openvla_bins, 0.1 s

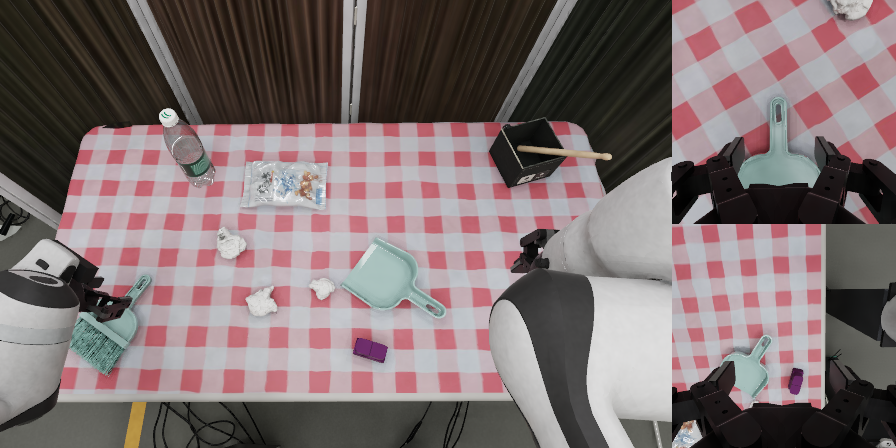R 247 104 581, -1 38 92, -5 92 -38, 85. L -422 128 824, 18 10 98, 85 48 -21, 63. Camera 890, -1 -39 -92

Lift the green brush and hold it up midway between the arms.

128 128 128 128 128 128 255 127 129 130 128 128 128 190
